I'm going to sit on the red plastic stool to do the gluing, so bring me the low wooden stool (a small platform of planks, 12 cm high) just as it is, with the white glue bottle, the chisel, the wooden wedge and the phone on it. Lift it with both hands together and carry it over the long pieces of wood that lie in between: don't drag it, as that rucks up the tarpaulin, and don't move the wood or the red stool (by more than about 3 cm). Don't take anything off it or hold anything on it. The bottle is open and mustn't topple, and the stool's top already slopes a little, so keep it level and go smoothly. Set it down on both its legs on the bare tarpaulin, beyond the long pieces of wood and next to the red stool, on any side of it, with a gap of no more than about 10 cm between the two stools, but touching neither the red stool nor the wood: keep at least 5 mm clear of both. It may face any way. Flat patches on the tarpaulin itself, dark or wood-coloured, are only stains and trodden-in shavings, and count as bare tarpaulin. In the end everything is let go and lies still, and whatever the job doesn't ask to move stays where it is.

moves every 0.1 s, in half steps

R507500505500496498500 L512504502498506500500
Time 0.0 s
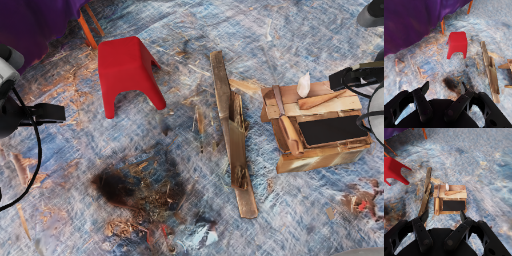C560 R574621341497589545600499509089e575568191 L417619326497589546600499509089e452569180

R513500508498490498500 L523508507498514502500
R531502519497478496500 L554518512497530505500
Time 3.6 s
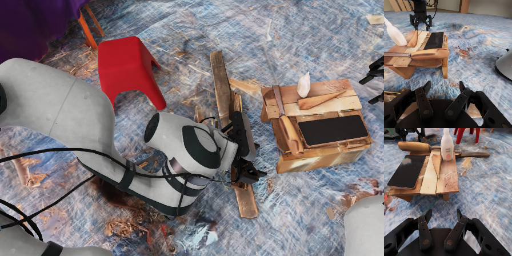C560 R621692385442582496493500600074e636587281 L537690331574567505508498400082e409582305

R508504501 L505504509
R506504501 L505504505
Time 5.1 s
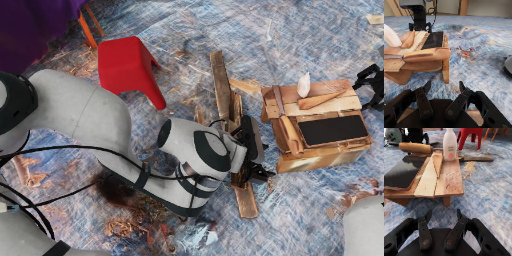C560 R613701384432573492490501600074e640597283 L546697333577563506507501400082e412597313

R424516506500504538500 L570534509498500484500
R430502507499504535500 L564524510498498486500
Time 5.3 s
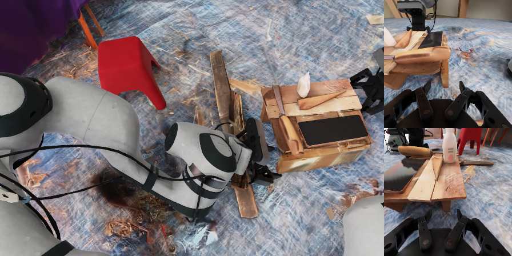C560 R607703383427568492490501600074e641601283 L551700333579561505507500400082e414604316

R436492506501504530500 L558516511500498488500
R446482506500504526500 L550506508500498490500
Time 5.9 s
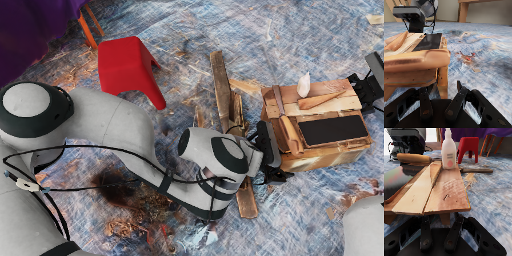C560 R599704383420559491490502600058e642607283 L559702333582557506507500400066e418614319

R484476504502504510495 L507492507499498496485e500500500
R488476504502504510500 L505490505500500498495e500494500
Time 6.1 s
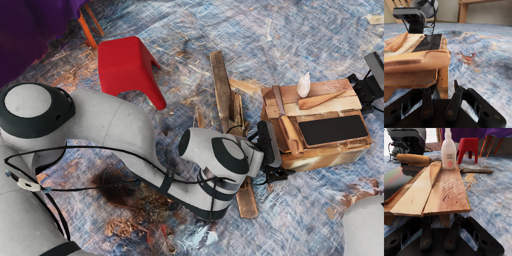C560 R599704383420559491490502600055e642607283 L560702334582556506507500400055e418615319

R488476504502504510500 L503490504
R489476506502504510500 L502490502
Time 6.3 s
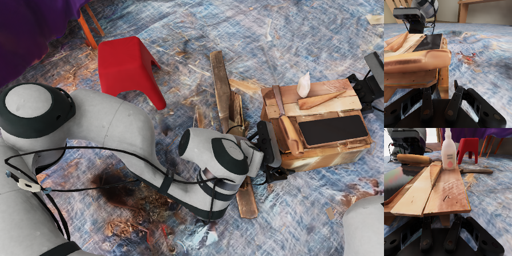C560 R599704383419558491491502600055e642607283 L560702334582556506507501400056e418615319

R491476505501504508500 L502490502
R492480503503504508500 L502490502
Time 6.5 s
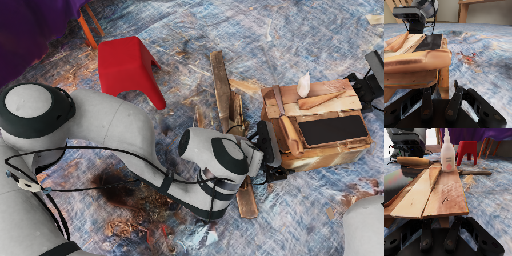C560 R598703383418557492491501600055e643607283 L560702334582556506507501400056e418615319

R496486501503504504500 L502490500
R498492498 L502492500
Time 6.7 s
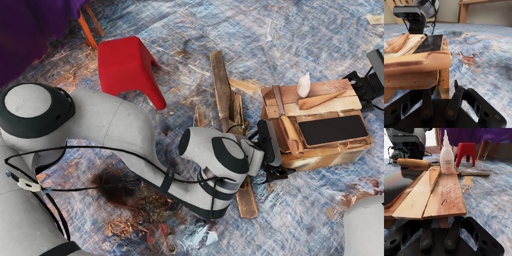C560 R598701384417556493492500600055e643607282 L560701334583556506508500400056e418615319

R495498497 L500496498
R493502497
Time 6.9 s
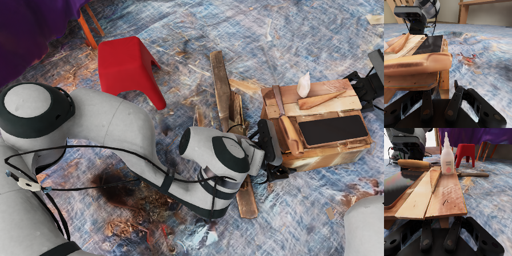C560 R598701384417555494493500600055e643607282 L560701334583556506508500400056e418615319

R494504499
R496504503
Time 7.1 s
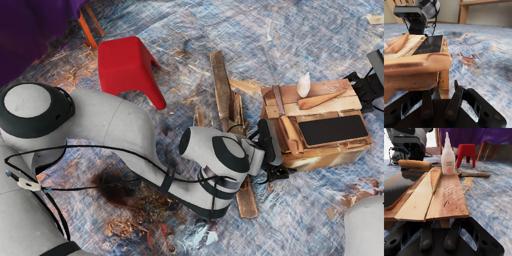C560 R597701383417555493492500600055e643607282 L561701334583556506507499400056e418615319

R501502504
R503502506
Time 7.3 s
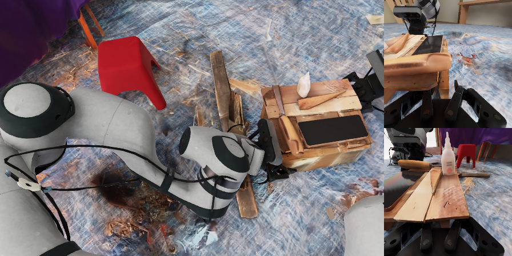C560 R597701383417555493492500600055e643607282 L561701334583556506507499400056e418615319

R503502504
R502502502
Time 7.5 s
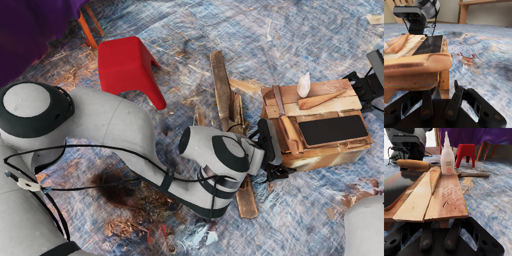C560 R597701384417555494493500600055e643607282 L560701334583556506507499400056e418614319

hold
hold
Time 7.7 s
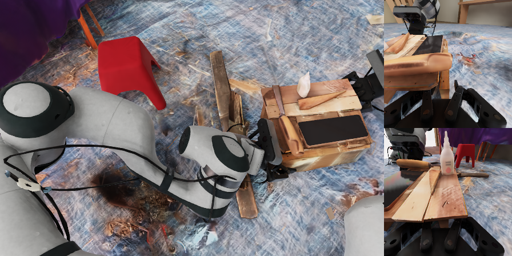C560 R597701384417555494493500600055e643607282 L560701334583556506507500400056e418614319

hold
hold
R502500498498498500482 L498500498500500500482
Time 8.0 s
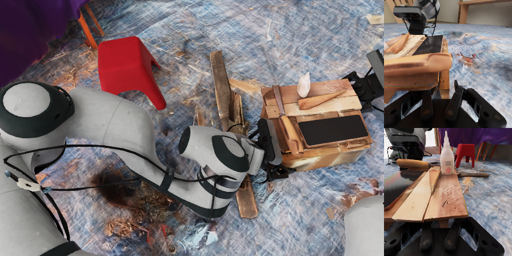C560 R597701384417555494493500600054e643607282 L560701334583556506507500400055e418614319

R502500498498498500482 L498500498500500500482
R502500498498498500460 L498500498500500500460
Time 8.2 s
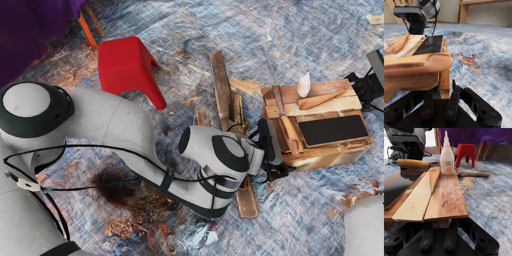C560 R597701384417555494493500600039e643607281 L560701334583556506507500400040e418614319

R502502498498498500460 L498502498500500500460
R502500498498498500463 L498500498500500500465
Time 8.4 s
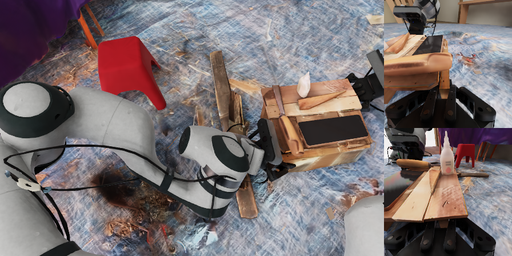C560 R597701384417555494493500600027e643607281 L560701334583556506507499400025e418614319

R502500498498498500470 L500500498500500500474
R502498498498498500476 L498498500500500500477
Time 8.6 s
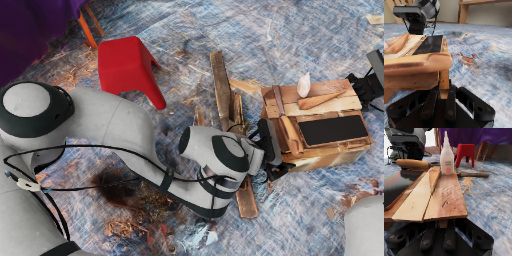C560 R597701384417555494493500600024e643607282 L560701334583556506507499400024e418614319

R502496498498498500476 L498494500500500500477
R502488498498498500476 L498486500500500500477
R502480498 L498478500
R502470498 L498468500
R502458498 L500456498
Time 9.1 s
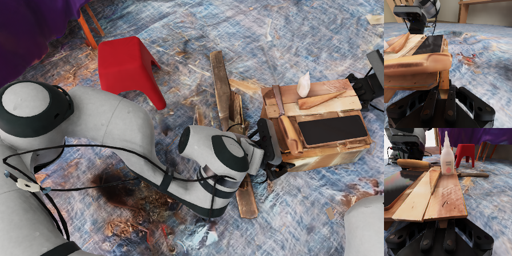C560 R597701384417555494493500600024e643607282 L560701334582557506507499400024e418613319

R502450498 L502446498
R504440499 L506438497500500500490e502438490
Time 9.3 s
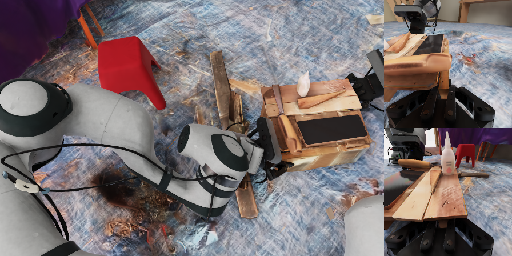C560 R597700384417555494493501600024e643607281 L559700335582558506508499400023e418611318

R504440499500498502490 L507438495e502442490
R504442499 L509442495
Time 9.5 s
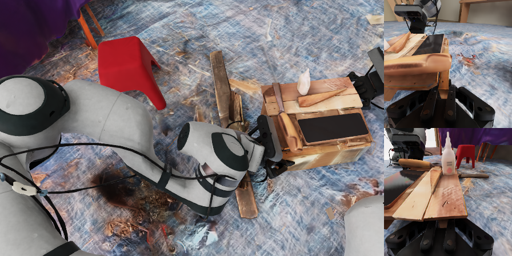C560 R597699384417555493492501600024e643606281 L559698335581558506508499400023e418608318

R504452499 L509452495
R504458499 L509460495
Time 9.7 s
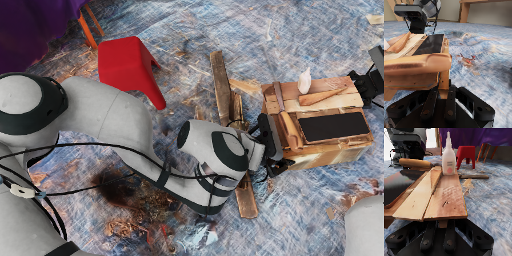C560 R597698383417555493492501600024e643606281 L559696335581558506508498400023e419606318

R504462501 L509464495
R504464501 L510466496
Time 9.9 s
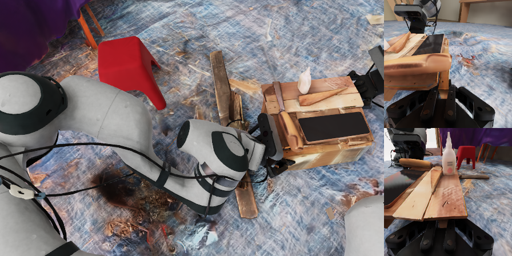C560 R597697383417555493492501600024e643606281 L559696334581558506508498400023e419605318

R505464503 L510468496
R505466503 L510470498
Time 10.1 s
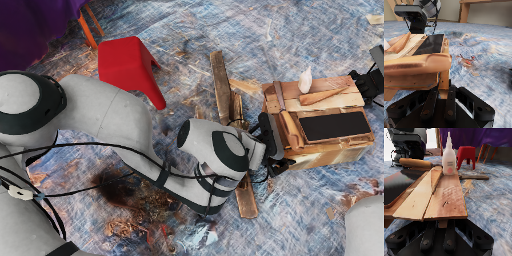C560 R597697383417555492491501600024e643606281 L559695334581558506508498400023e419604317

R503470504 L508476499
R501480504 L506486497
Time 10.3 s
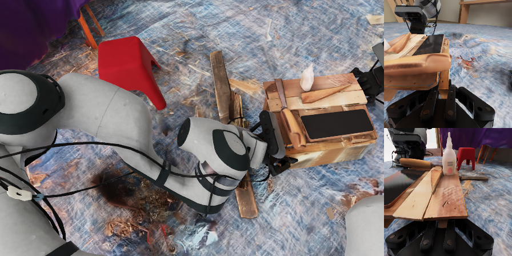C560 R598693383417555493491500600024e643604280 L560692334582558506508499400023e419603317

R496490503 L502494498
R494498503
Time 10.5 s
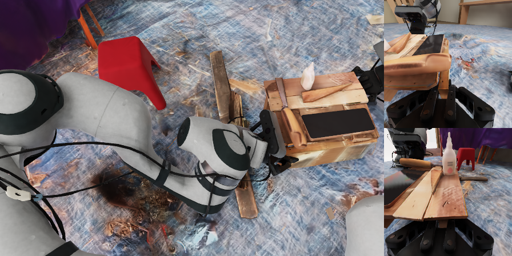C560 R598693383417555493491500600024e643604280 L560691334582557506508499400023e418603317

R494502503 L500504498
R495502505 L502504498
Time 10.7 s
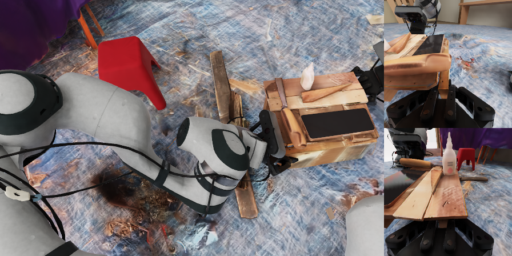C560 R598693383417555493491500600024e643603280 L560691334582557506508499400023e418603317

R497502505 L502504500
R497502505 L504504499
R497502505 L504504499
R497502505 L504504499
R497502505 L504504499
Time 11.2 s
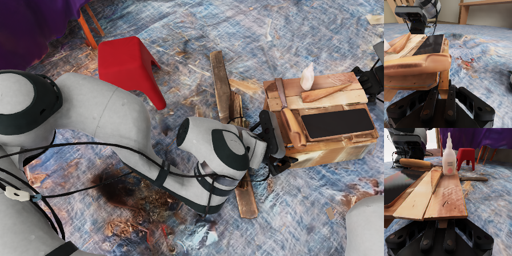C560 R598693383417555493492501600024e643603280 L560691334582557506508499400023e418603317

R497502507 L504504499
R497502507 L504504499
R497502507 L504504499
R499496504 L502498500
R499490504502496500490 L502490502502498500490
R497474505 L500476500
R494460503 L498460500
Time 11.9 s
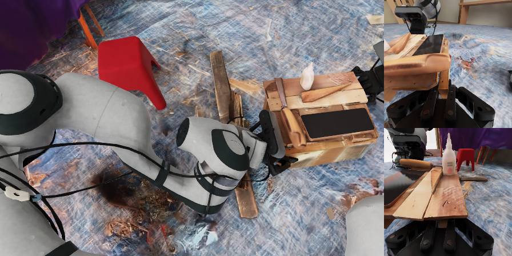C560 R598692383417555493492500600024e643603280 L560691334582557506508500400023e418603317

R482442501 L486442498
R471432494 L473428494500498502490
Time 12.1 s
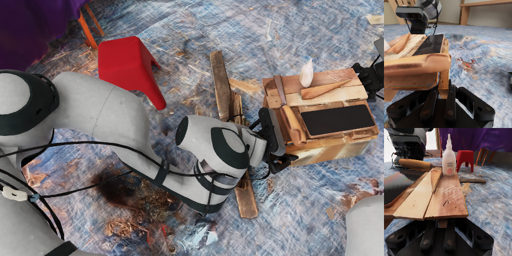C560 R596689385416554494492499600024e643603279 L559688335582557508509500400023e417601316

R445428486 L446424488
R426432477 L422426482
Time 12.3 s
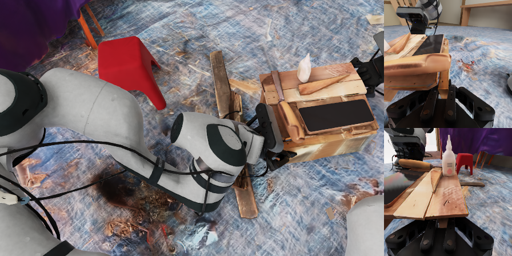C560 R593683385416554494491498600024e643601278 L556683335582556509510500401023e414597314

R399448473 L393440478
R380462468 L373454475
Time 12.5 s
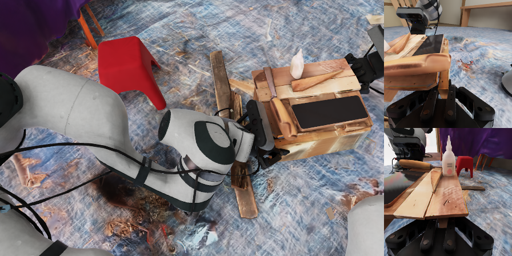C560 R586679385416553493491498600024e643599277 L549679335582556509510501401023e407592309

R363480467 L356472472
R355492464 L350484471
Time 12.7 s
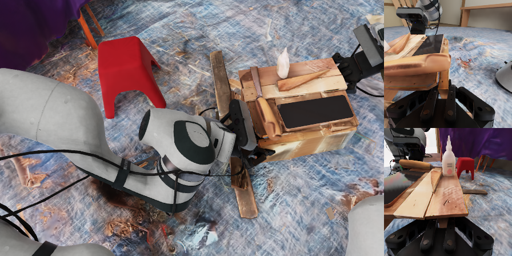C560 R575678384416553493491499600024e642597277 L539677334582556509511500401023e398587302

R353498464 L348490471
R355500466 L350494471
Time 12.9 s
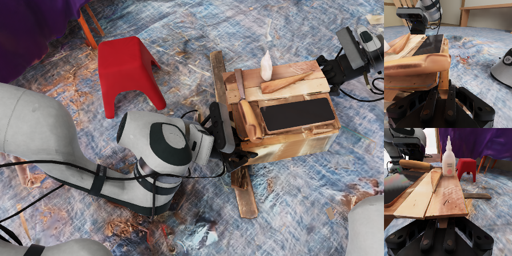C560 R564677382415553493491499600024e642596277 L527677332582556509510500401023e390583292

R356500470497498496490 L352494474
R356500474 L353494476
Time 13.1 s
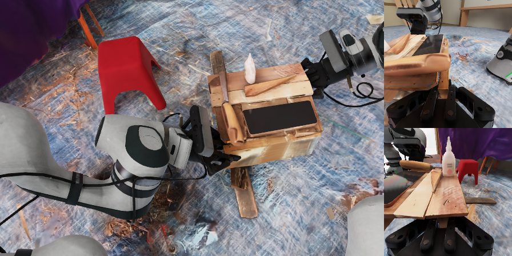C560 R556677381415552493491500600024e641596278 L519677331582556508510500401023e385579284

R357498476499496494490 L353494478501500504490e455434329
R355498478501496494490 L353494480e471438326
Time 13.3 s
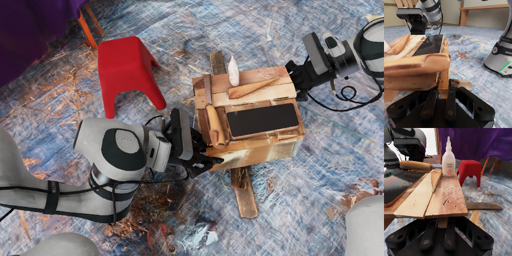C560 R542677379415552492491500600024e640596282 L505677329582557509510501401023e380574269

R355498480501496494490 L353494480
R357500480501496494490 L356494482
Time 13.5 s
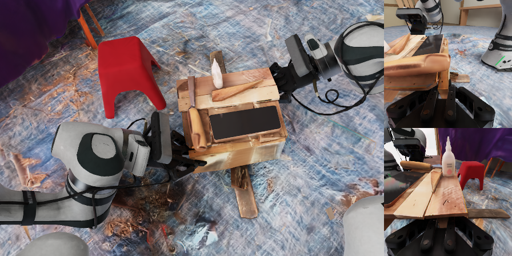C560 R533677378415552491490501600024e639596285 L497677328582557509511501401023e378571259

R357500482501496494490 L356494484
R358500484503498493490 L354496486
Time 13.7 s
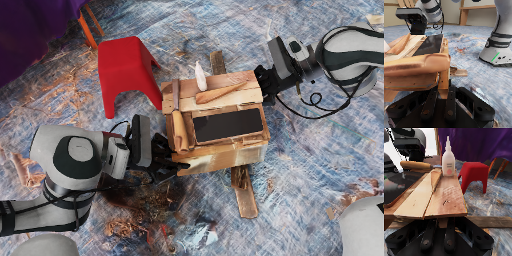C560 R520677376415552490490502599024e635596291 L483676326582557509511500401023e379567244

R356500484503498495490 L354496486
R356500486505498495490 L352496487
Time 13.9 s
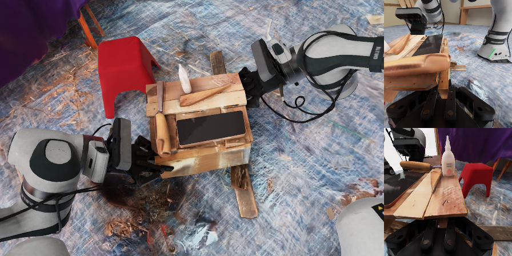C560 R509677375415552490490502599024e632596296 L472677325581557510511501401023e381564235

R356500488505498495490 L352494488
R357500490505498495490 L353494490
